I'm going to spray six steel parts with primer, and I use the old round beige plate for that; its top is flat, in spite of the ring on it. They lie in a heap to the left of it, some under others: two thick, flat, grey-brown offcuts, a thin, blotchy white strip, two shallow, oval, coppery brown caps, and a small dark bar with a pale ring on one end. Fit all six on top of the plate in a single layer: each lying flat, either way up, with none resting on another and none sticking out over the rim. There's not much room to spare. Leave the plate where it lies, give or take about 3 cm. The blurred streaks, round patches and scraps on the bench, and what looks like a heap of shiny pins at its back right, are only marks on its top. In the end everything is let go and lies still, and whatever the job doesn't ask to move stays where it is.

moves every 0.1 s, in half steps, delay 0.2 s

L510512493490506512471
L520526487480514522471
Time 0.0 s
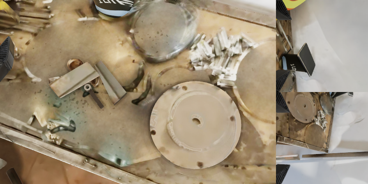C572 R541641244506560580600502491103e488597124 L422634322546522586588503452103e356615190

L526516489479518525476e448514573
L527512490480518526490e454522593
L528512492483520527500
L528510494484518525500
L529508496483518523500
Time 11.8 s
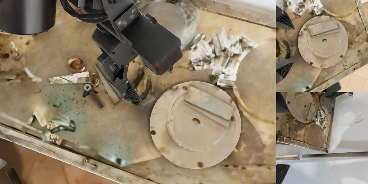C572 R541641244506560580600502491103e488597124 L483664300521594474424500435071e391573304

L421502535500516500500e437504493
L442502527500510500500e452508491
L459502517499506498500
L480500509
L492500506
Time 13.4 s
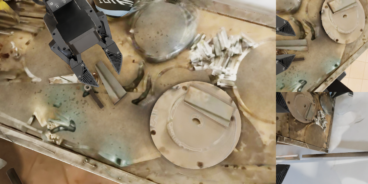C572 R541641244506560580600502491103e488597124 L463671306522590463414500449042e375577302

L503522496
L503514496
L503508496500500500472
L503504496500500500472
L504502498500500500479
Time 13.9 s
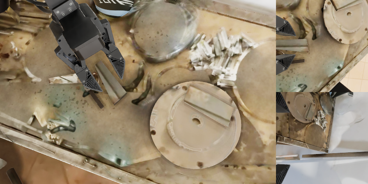C572 R541641244506560580600502491103e488597124 L463677306523590463414500448038e377580302

L504500498500500500487
L504500498500500500487
L504500498500500500487
L504488498
L504476498
L504448498
L503426505
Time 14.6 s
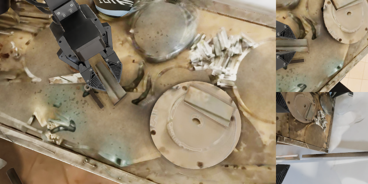C572 R541641244506560580600502491103e488597124 L463677305522590462414499448027e376580302

L506446508e482486500
L506476508e492502498
L502496499
hold
L501496502
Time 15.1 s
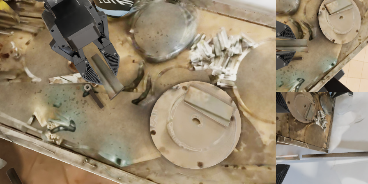C572 R541641244506560580600502491103e488597124 L463667305522590463414500448027e374577302

L503496501
hold
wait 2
L524498481500492500490
L545498460500484500490
L551494448499486498490
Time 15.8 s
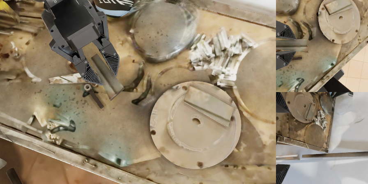C572 R541641244506560580600502491103e488597124 L464667305523590463415500447027e374577302

L550494446499486498490
L553496447499484498490
L550496446499486498490
L550496446499486498490
L554496444500484500490
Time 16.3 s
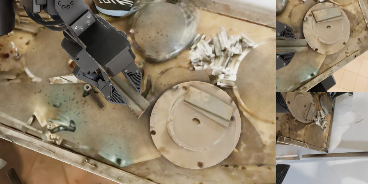C572 R541641244506560580600502491103e488597124 L476666294529590468425500433027e378579302

L550496446497486499490
L552494445497488499490e540538490
L552498449500484500490e544542488
L553496442498486496490
L530496459496494497490
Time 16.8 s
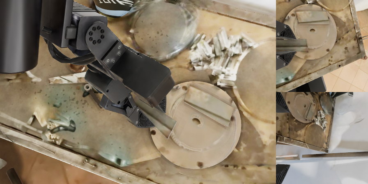C572 R541641244506560580600502491103e488597124 L488666284533591473437500422027e387584302

L523508474499496498490
L521518480500494500490
L522518473498494501490
L518514479
L514510484499498498490
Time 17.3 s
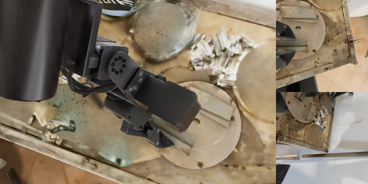C572 R541641244506560580600502491103e488597124 L495668276536590476443500418027e394590299

L509512491
L504514495
L504514498
L501514497
L503512496
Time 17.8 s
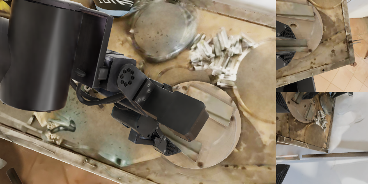C572 R541641244506560580600502491103e488597124 L497671274537590476445500417027e396593298

L503512496
L503508496500500500514
L501504497500500500509
L501500497500500500506
hold
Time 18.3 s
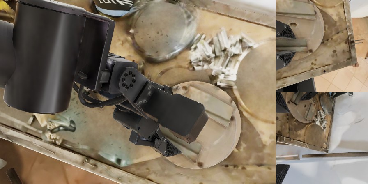C572 R541641244506560580600502491103e488597124 L497673274537590476445500417028e396594297

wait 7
L500488500
L500476500
L504460503
L503452505
L477454528503506501500
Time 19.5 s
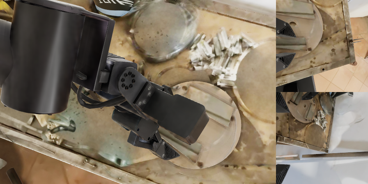C572 R541641244506560580600502491103e488597124 L497671273536590476445500416035e395593298

L449462550505512502500
L425482576509514504538
L413496583508516507538
L407504588509514509529
L408504588511514508511
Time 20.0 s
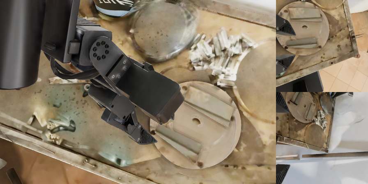C572 R541641244506560580600502491103e488597124 L487663281532591474436500423053e387584302

L408506586511516508500
L407506584508516507500e434480490
L405508585508516507500e436488487
L406510582506514508500
L417510569506512508500
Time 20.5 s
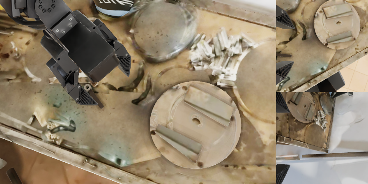C572 R541641244506560580600502491103e488597124 L464664300522595476424501435072e371575302

L432506564507510505500
L449504545505508504500
L460502535504504503500
L479500520
L488500511
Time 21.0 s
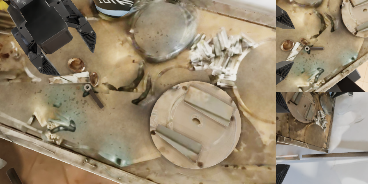C572 R541641244506560580600502491103e488597124 L448666313515596478417500444072e362573300

L496498505
L496498505
L496500505
L497500504
L497500504
L496500505
L496500505
L497500504
L497500504
L497500504
L497500504
L496508505505500504470
L497516504507498505470
L504520498507498505477
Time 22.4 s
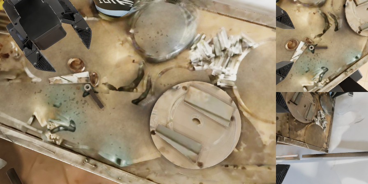C572 R541641244506560580600502491103e488597124 L446666315514597479417500444069e361572299

L502520499507498505492
L502532495505498504500
L502540495502498504500
L499540494
L498534496
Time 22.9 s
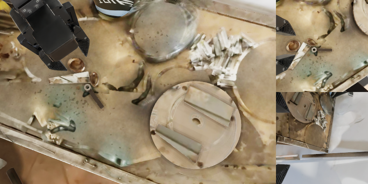C572 R541641244506560580600502491103e488597124 L446672316511598486419501442043e364574300

L499522498
L499516498
L502508499500502500473
L501504497500502500473
L501500497500500500480
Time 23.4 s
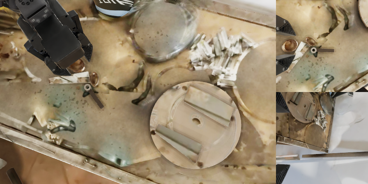C572 R541641244506560580600502491103e488597124 L446678316510598486419500442040e366576300

L499502498500500500486
L499502498500500500486
L499500498500500500486
L499488498
L500476500
L499450503
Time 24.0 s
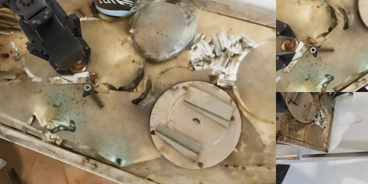C572 R541641244506560580600502491103e488597124 L446678316510598486418500442030e366576300

L500428504
L504450507
L505480509e492502498
L499496503e495508496
hold
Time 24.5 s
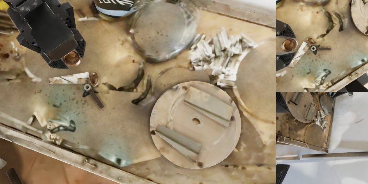C572 R541641244506560580600502491103e488597124 L446668316510599486418500442030e363572300

hold
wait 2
L526500489500484500490
L553498476500466500490
L571496464499464498490
L573498463499466498490
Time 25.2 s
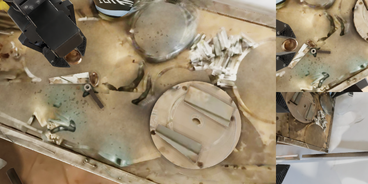C572 R541641244506560580600502491103e488597124 L448668316511599487425500434030e365574300

L571498462499466498490
L572498461499466498490
L572498461499464498490
L574500460497464499490
L573500459497464499490
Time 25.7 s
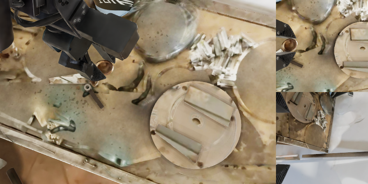C572 R541641244506560580600502491103e488597124 L464667309515599493453501412030e379581302

L573500459496464497490
L576500455496464497490
L574498465499462498490
L578488476502456499490e587478492
L581484473502454499490e587498481
